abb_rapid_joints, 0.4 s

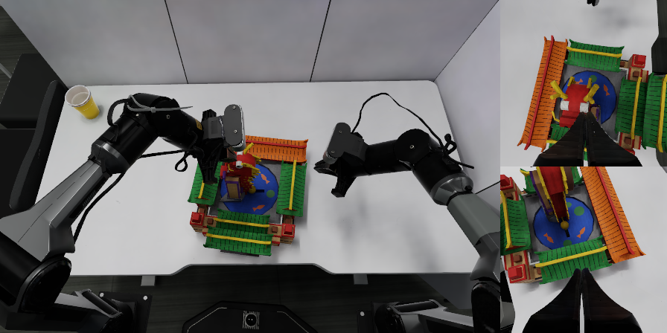R joints 10 85 -57 41 53 -82, 303 -146 202, 23 58 -78, 93 -37 -1, 0. L joints -31 93 -84 -21 65 64, 301 51 255, 11 -45 -88, -99 -6 -9, 0. Camera 2 -5 852, 42 2 -91, 1 -100 -2
T_ROB_R: MoveAbsJ [10.0,85.1,-56.5,41.2,52.9,-82.2], vmax, fine, tool0;
T_ROB_R: g_MoveTo 0.0;
T_ROB_L: MoveAbsJ [-30.9,92.6,-83.8,-21.0,65.0,63.9], vmax, fine, tool0;
T_ROB_L: g_MoveTo 0.0;

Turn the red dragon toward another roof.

T_ROB_R: MoveAbsJ [6.0,81.3,-52.8,42.9,52.6,-83.6], vmax, fine, tool0;
T_ROB_L: MoveAbsJ [-33.3,96.8,-88.0,-21.3,61.5,70.0], vmax, fine, tool0;
